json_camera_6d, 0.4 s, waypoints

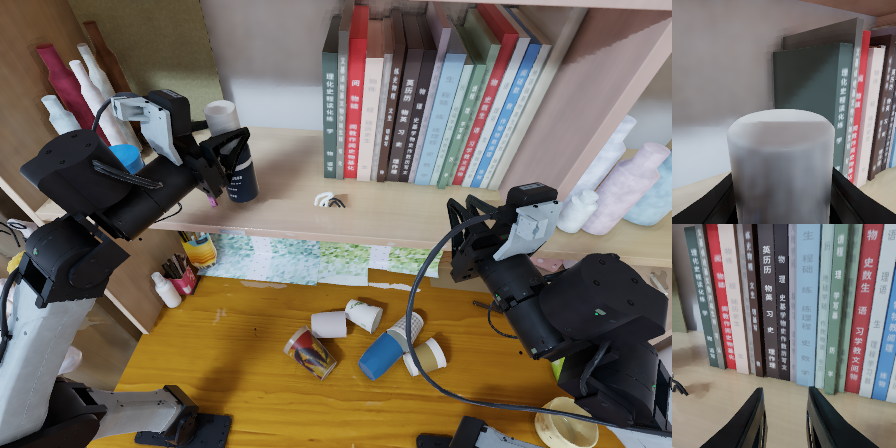R 171 -23 442, -28 -78 56, 96 -20 20, 26. L -150 -132 466, 58 -69 43, 81 43 -39, 41. Camera 868, 1 -68 -74
{"right": {"position": [0.171, -0.023, 0.442], "rotation": [0.043, -0.595, -0.803, 0.958, -0.203, 0.201], "gripper": 0.026}, "left": {"position": [-0.150, -0.132, 0.466], "rotation": [-0.081, -0.575, -0.814, 0.813, 0.435, -0.388], "gripper": 0.041}}

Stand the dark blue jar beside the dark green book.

{"right": {"position": [0.171, -0.023, 0.442], "rotation": [0.043, -0.595, -0.803, 0.957, -0.205, 0.203], "gripper": 0.026}, "left": {"position": [-0.082, -0.195, 0.522], "rotation": [-0.094, -0.566, -0.819, 0.805, 0.440, -0.397], "gripper": 0.000}}
